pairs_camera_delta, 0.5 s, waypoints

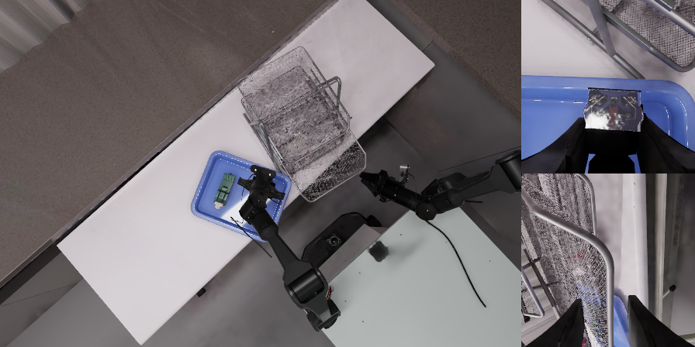R 357 15 1177, -70 -42 58, 28 58 76, 30. L 15 23 1188, 17 -35 92, 94 34 -5, 32. Camera 1288, 0 -14 -99

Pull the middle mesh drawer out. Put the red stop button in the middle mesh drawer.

R: position x=+3 y=-3 z=+4 rotation rx=+1.8 ry=+1.1 rz=+0.0 grip=+1 | L: position x=+104 y=-7 z=-72 rotation rx=+0.8 ry=-0.4 rz=+0.8 grip=-32
